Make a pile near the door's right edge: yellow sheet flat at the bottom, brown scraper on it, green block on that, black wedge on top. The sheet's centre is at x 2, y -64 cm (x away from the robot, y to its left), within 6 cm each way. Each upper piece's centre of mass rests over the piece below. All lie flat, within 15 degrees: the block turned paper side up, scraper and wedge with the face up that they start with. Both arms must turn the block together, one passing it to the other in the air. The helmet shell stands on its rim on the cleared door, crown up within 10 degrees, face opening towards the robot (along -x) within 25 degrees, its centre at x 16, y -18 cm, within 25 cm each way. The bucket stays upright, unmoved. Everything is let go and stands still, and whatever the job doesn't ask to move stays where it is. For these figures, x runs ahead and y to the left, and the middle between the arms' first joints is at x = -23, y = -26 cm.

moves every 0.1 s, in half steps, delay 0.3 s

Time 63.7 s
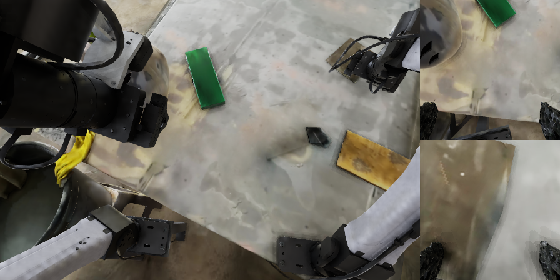C568 R611637356528584546584502446088 L466574293514591540593501464094

R534516474499500502500
R542516467496498503500
R549516459498494504500
R546516460497492505500
R534516465499490506500
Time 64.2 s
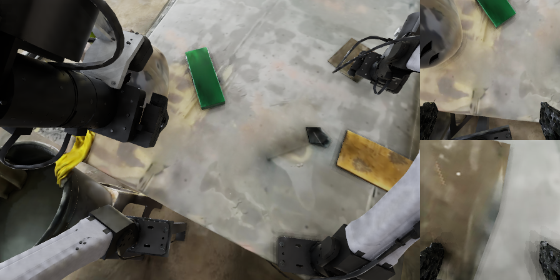C568 R616637354528584547584503446088 L466574293514591540593501464094

R525514470499490506500
R517514475500492504500
R513514477498492504500
R510514480498494504500
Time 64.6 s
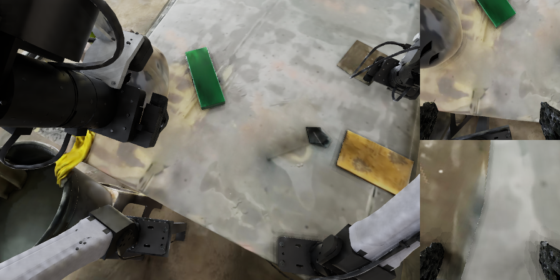C568 R624638349525584548585504448088 L466574293514591540593501464094

R512514479
R509512482
R510512483
R510512483498500504500
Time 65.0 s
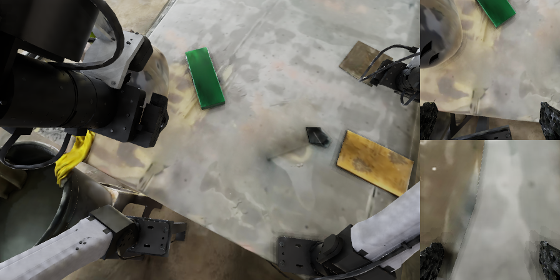C568 R627638347523584549587505451088 L466574293514591540593501464094

R513512482
R510512483
R509512486
R503510490
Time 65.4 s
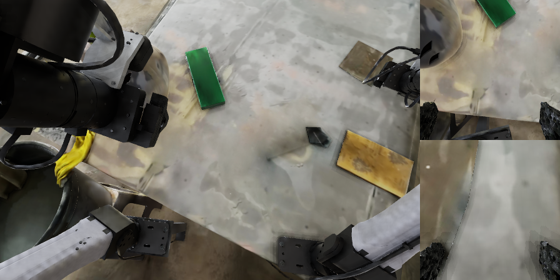C568 R628638346521584550588506452088 L466574293514591540593501464094

R502510492
R502510492
R503510490
R502510492
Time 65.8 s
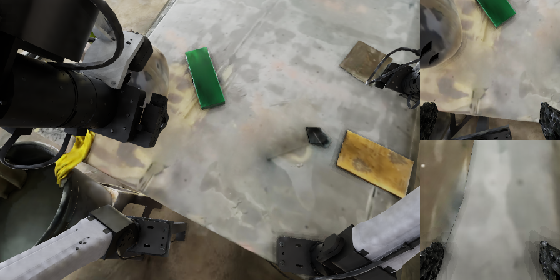C568 R629638346521584550587507452088 L466574293515591540593501464094

R502510492
R502508492
R502504492499502502500
R501498494501502503500
R501492494503500504500
R496482500505502504500
R489472508505502503500
R477464529510504498500
R469460545511508496500
R462458561515512492500
R448456581517514488500
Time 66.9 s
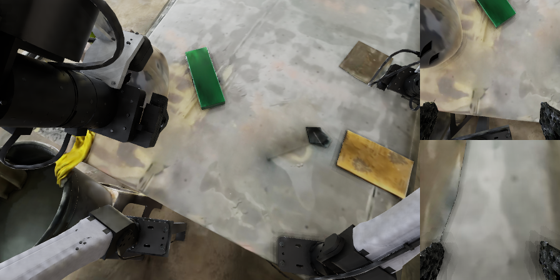C568 R630639344520584550587508451088 L466574293515591540593501464094

R439456599519514487500
R439456608522516486500
R450456609525518485500
R458456606527522486500
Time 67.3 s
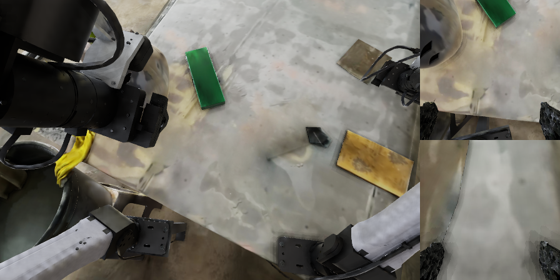C568 R624638349526584548584504446088 L466574293515591540593501464094

R464458598528520487500
R467460591528520489500
R473464576524516492500
R478472565523512493500
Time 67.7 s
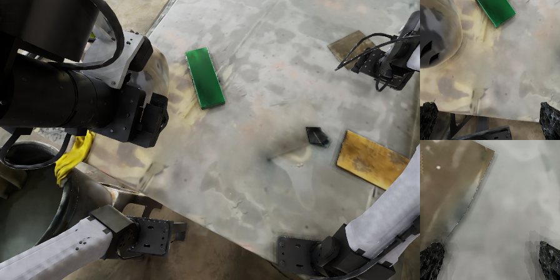C568 R617637361535580548581500441088 L466574293515591540593501464094

R484482548520508496500
R486492538516504499500
R484500532513502500500
R483508527510502503500
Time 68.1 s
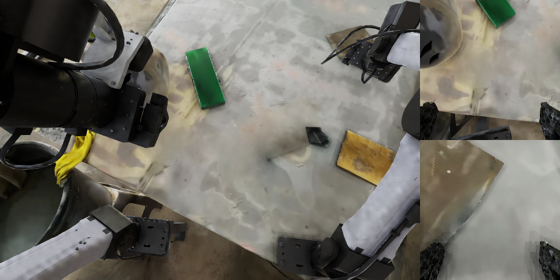C568 R615637367541577549577499436088 L466574293515591540593501464094

R483512521507500503500
R481514515
R487514509503500504500
R492516503
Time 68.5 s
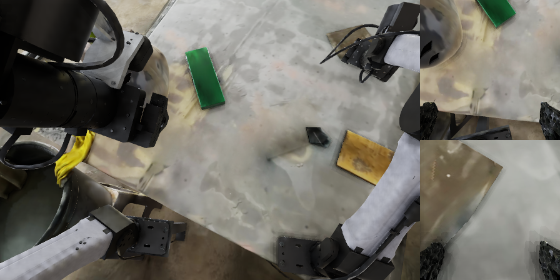C568 R615637368542575551576501435088 L466574293515591540593501464094

R503516495500500504500
R508516488498500504500
R518518477497502505500
R528518469495502506500
R542518454494502508500
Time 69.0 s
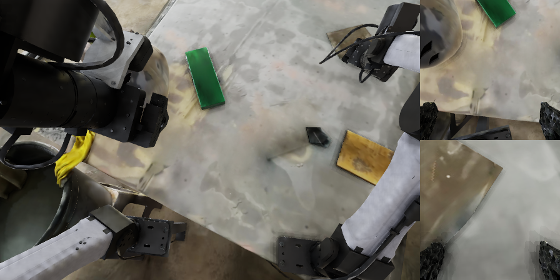C568 R615637368542575551576501435088 L466574293515591540593501464094

R549518444494502508500
R548518437493500510500
R500500500500500500500
R500500500
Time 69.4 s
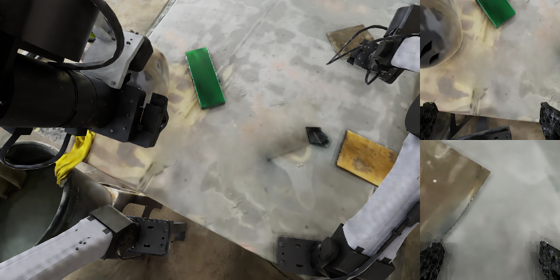C568 R621638366541575552576504435088 L466574293515591540593501464094

R494500504
R496500503
R494500504
R494498504
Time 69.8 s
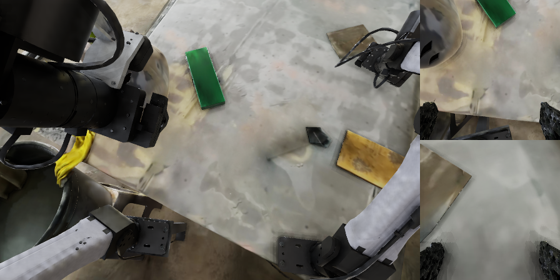C568 R624638364540575553576504435088 L466574293515591540593501464094

R494496504
R494488504
R492480503
R490462506
R491442509501502498500
R481426531503506493500
R471408555509508486500
R463406582518512482500
R452408610526512477500
R451416616532516475500
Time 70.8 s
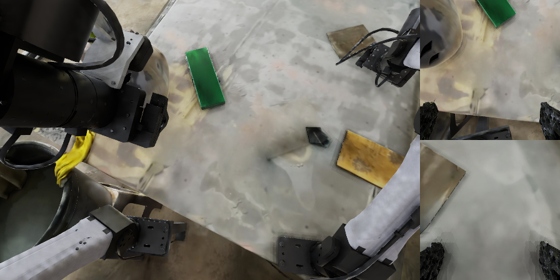C568 R624637362542578546574499433088 L466574293515591540593501464094

R453422611535520477500
R460420603537522478500
R466414594541520480500
R470410585540518481500
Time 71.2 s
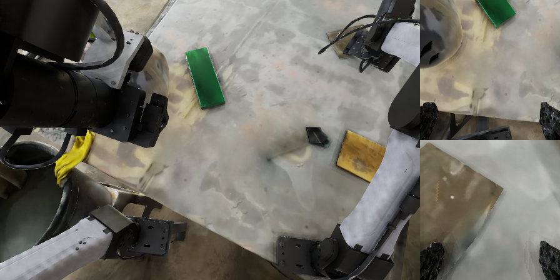C568 R615635376551572546573493432088 L466574293515591540593501464094

R473410576539516483500
R475410570539514488500
R475414561538512490500
R476416555536510490500
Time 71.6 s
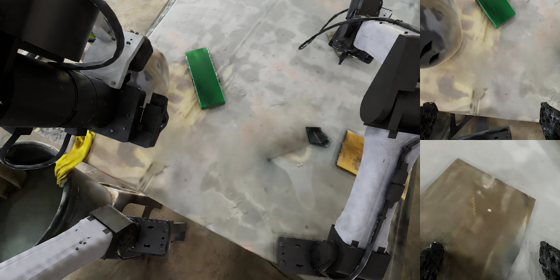C568 R611634384560565547567490427088 L466574293515591540593501464094

R477418553535510492500
R476416555536508495500
R476416550533506496500
R475418548533506496500
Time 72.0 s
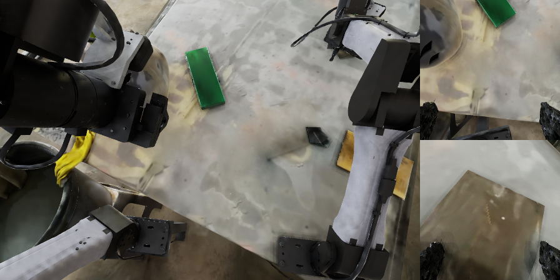C568 R609633388565560546564490424088 L466574293515591540593501464094

R473420547533506496500
R475424543533504496500
R476426540530502497500
R480424537529502499500
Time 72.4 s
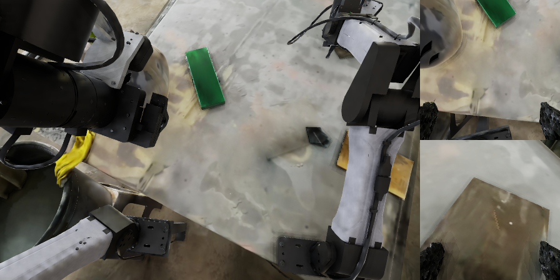C568 R608632391567558547562490422088 L466574293515591540593501464094

R483424536529502499500
R484424537529502499500
R482424538531502500500
R484430534529502500500
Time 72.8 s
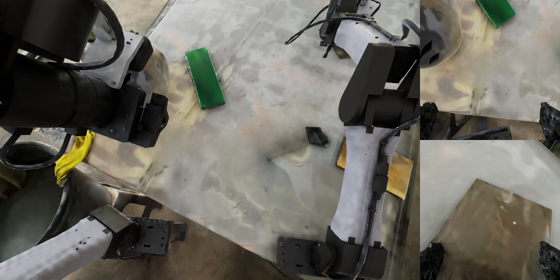C568 R607632391568557546562490422088 L466574293515591540593501464094

R487444527522500500500
R496456518516500499500
R504466511512500499500
R506472505507500499500
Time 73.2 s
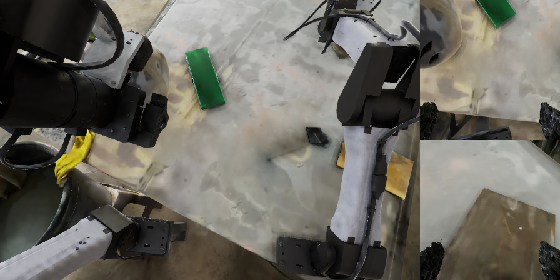C568 R604628394568553550562496421088 L466574293515591540593501464094

R505476503
R504478500
R502480501
R500480500
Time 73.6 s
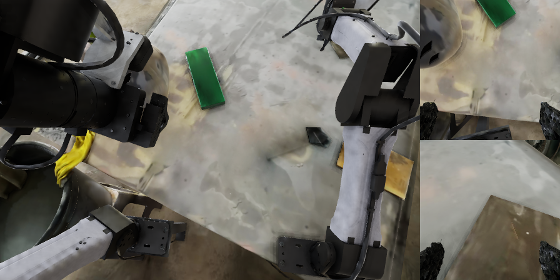C568 R604626396568551552562499421088 L466574293515591540593501464094

R499482502
R499482502
R500484500
R500486500
R498494499
hold
R498510499
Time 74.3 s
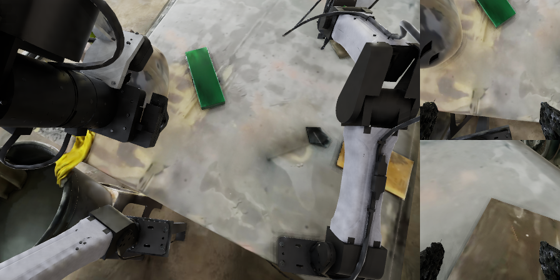C568 R604623396568550553562500421088 L466574293515591540593501464094

R498512499
R499512497
R501512498
R501512498
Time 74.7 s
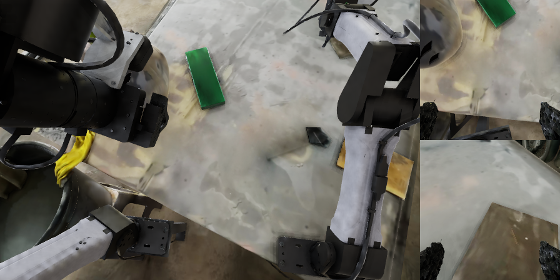C568 R604622396568550554562500421088 L466574293515591540593501464094

R500518500
R501524503
R505538507496496500500
R508554511496494500500
R512570512496492500500
R515588514496492500500
R514594509493494501500
R510610503488496503500
R504610500488496503500
R502598501489496504500
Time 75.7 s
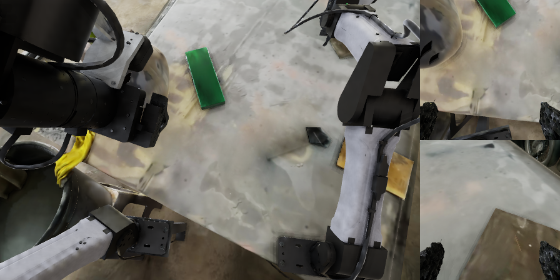C568 R606622398568547556563502423088 L466574293515591540593501464094

R502590501489496504500
R501586498489496504500
R502588496489496504500
R502584496489496504500
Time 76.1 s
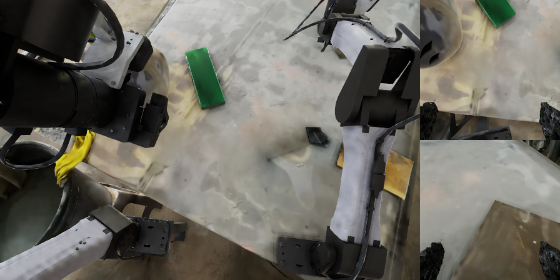C568 R606628398567549556564500423088 L466574293515591540593501464094

R501588494488496506500
R502594492487496505500
R502594492487496505500
R503592490487498505500
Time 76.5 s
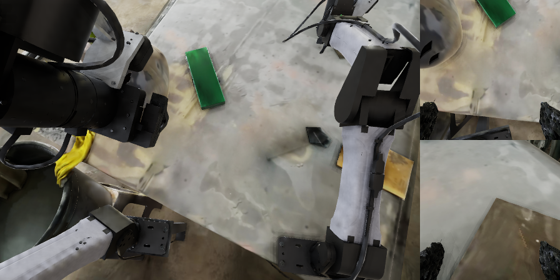C568 R606629398567549556564500423088 L466574293515591540593501464094

R503590490485498504500
R503588490487498505500
R503584490487498505500
R503580490487498505500
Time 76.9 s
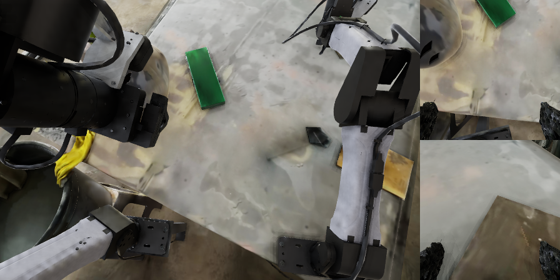C568 R605631398567549556564500424088 L466574293515591540593501464094

R503572490489498504500
R503548495492498503500
R500540491490498502500
R499538488490498502500
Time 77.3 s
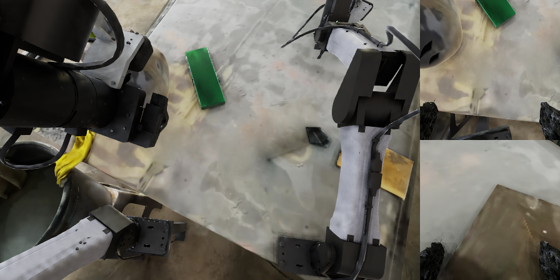C568 R606636398566551556565499424088 L466574293515591540593501464094

R499538488488498501500
R497538488488498501500
R498536486488500501500
R498536486488500501500
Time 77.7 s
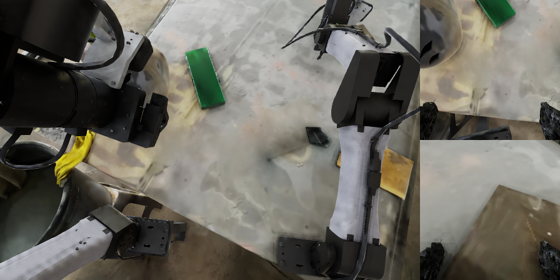C568 R606636399566550556565500424088 L466574293515591540593501464094

R498536486488500503500
R502536483488500503500
R503536479488500503500
R510536474488502503500
R519538465485504504500
R526538455484504506500
R533538445483506507500
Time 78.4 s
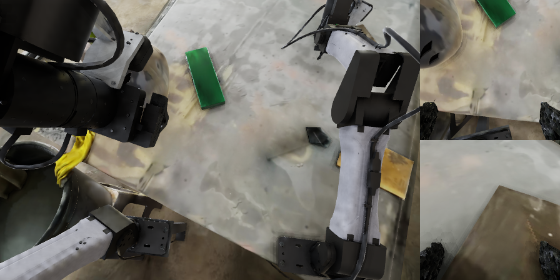C568 R606636399566549557565501424088 L466574293515591540593501464094

R541538433480508510500
R544538426478510514500
R546540418475512515500
R545540411474512517500
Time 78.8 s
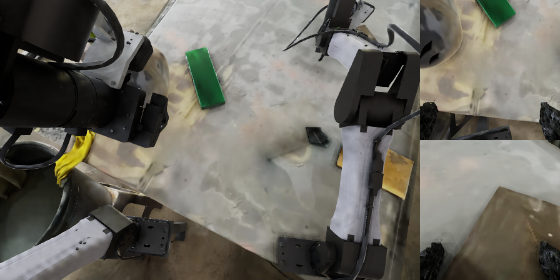C568 R609636397566548557565501424088 L466574293515591540593501464094

R544540404475512519500
R544540399474512521500
R532538415475510519500
R526538419475510519500
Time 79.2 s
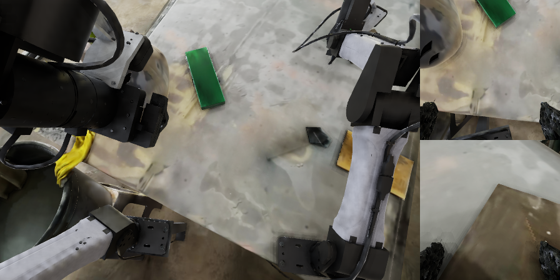C568 R616636391566552554563501422088 L466574293515591540593501464094

R518538422478508518500
R514538420478508518500
R511536426478508518500
R510536434478508518500
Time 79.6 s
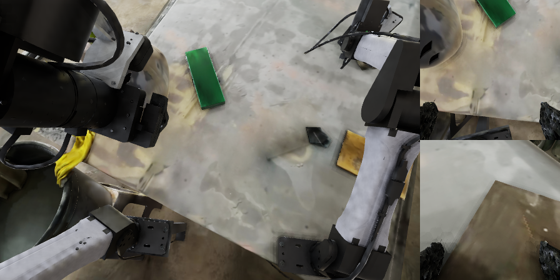C568 R622637384565556551561501420088 L466574293515591540593501464094

R504536436479506516500
R503536435479506516500
R501536434479506516500
R502536436479506516500
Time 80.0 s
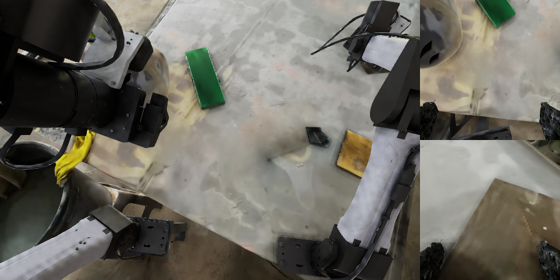C568 R625637381565558549560502420088 L466574293515591540593501464094

R499536437479506516500
R499536437479506516500
R496536443480506515500
R493536446480504515500
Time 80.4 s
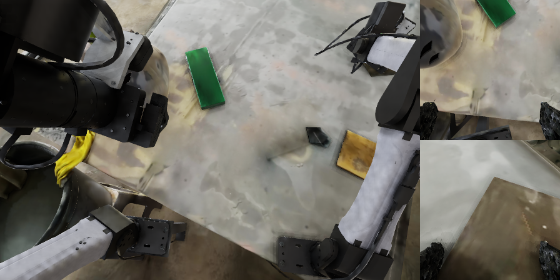C568 R626637378564559548559502419088 L466574293515591540593501464094

R492534447480504515500
R492534447480504515500
R491534449481504513500
R490534451481504513500
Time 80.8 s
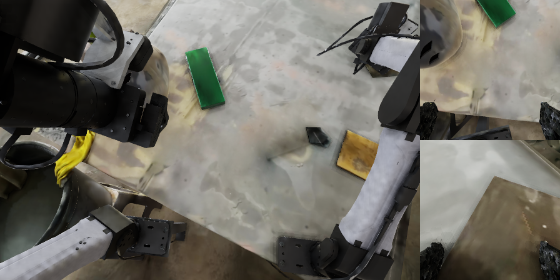C568 R627637377564560548559502419088 L466574293515591540593501464094

R490534451481504513500
R490534451481506513500
R492534447480506515500
R496534445480506515500
R502536436479504516500
R508536428478504518500
R514536420480504519500
R517536417479506521500
R516536417479504521500
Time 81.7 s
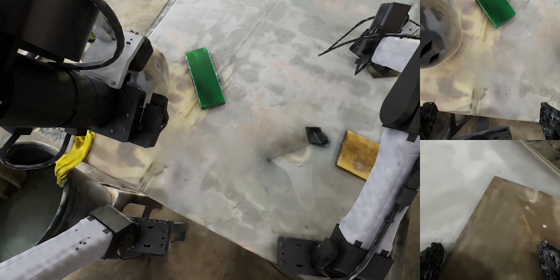C568 R628637376563561548559502419088 L466574293515591540593501464094

R515536418481504522500
R511536417481504522500
R510536418481502522500
R506534427482502520500
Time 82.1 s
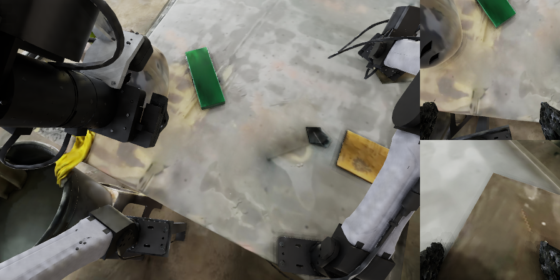C568 R633638370561564547558504419088 L466574293515591540593501464094

R500532436481502517500
R492524452484500515500
R486518464486500511500
R485508475489500508500
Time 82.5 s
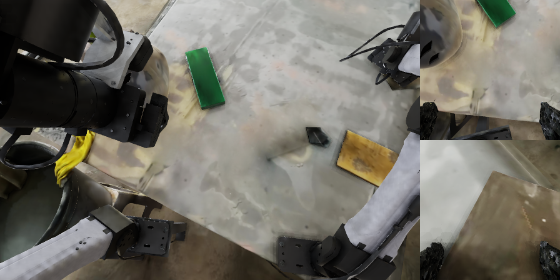C568 R638638365559566547558507419088 L466574293515591540593501464094

R487498485492500507500
R486480491493498505500
R487464496496498505500
R487448494496498505500
R488430497
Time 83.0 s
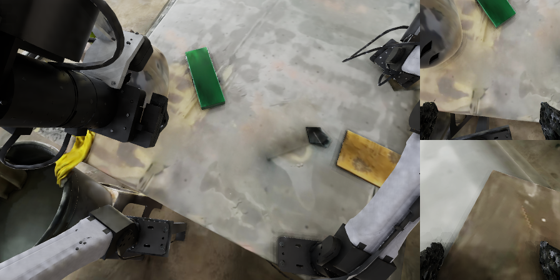C568 R639638365558567547558507419088 L466574293515591540593501464094

R488424497
R490418497
R491418500
R493418501
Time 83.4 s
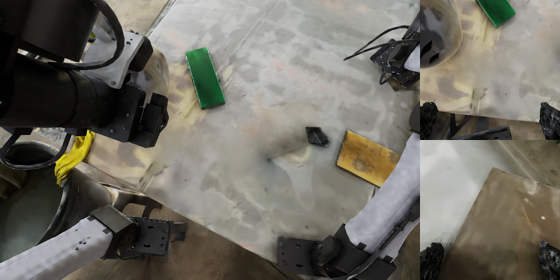C568 R638638364556570545558505419088 L466574293515591540593501464094

R494420504506500496500
R496418505508500497500
R496418505508500497500
R497422507509500495500
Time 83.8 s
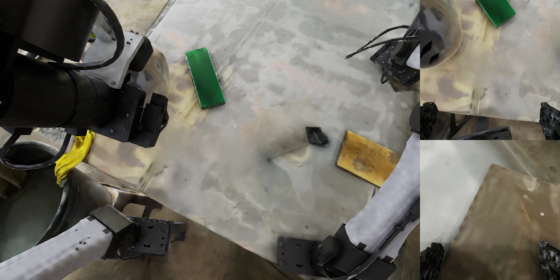C568 R638638364555571543558504419088 L466574293515591540593501464094

R502424514512500493500
R507428521516500490500
R510442520515502492500
R509464518512502493500
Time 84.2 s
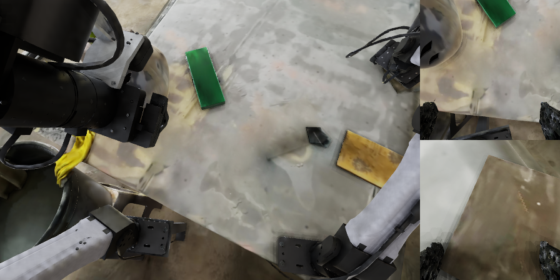C568 R636636361553575541559503419088 L466574293515591540593501464094

R507484512509502495500
R507496508506502496500
R506498505
R505500504
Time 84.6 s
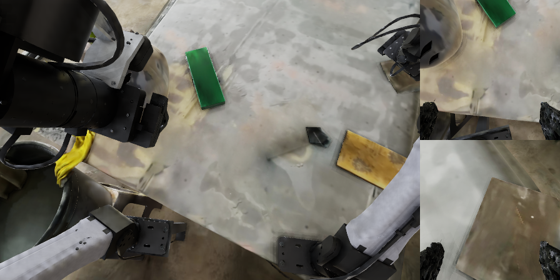C568 R637629363555571544559505419088 L466574293515591540593501464094

R502504501
R501506498
R502508496
R500510496
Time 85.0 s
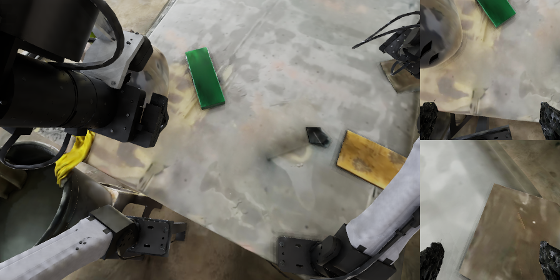C568 R637628364556569546559506419088 L466574293515591540593501464094

R500510496
R500510496
R498510495
R498510495
R498510495
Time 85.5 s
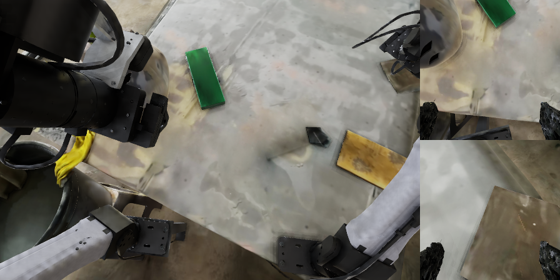C568 R638627364556569546559507419088 L466574293515591540593501464094

R497510496
R497510496
R500508496500500504460 L506502512498498499500
R501508494504502506460 L510504525498494499500
R506504492513502511469 L522508551498488499500
R506502492521502517489 L531506575501482498500
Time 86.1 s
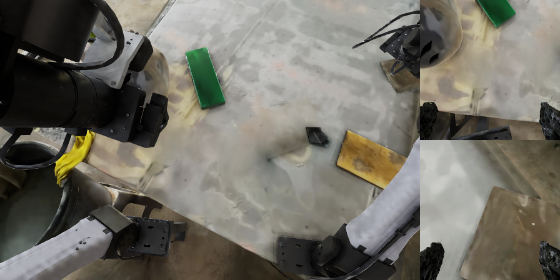C568 R638628364556569546558506419069 L466574293514591540593501464094

R507492495524502516494 L529498574504482495500
R514474498530502517500 L527496582510480494500
R513458504537502516500 L524496589512476494500
R513452506541500517500 L527500600511474496500
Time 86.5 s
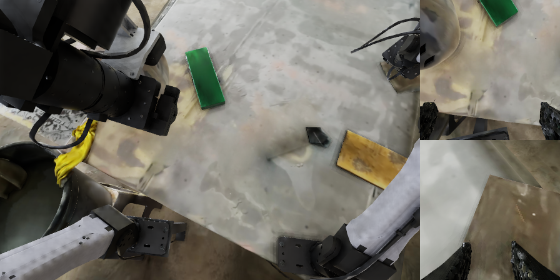C568 R638633361554571546555511417039 L470578300511593534595500468094

R511452510536498513500 L521498586510476498500
R511456510535498515500 L517504584510476498500
R509460509535498515500 L514506587511474496500
R508462506538498518500 L517512599512472499500
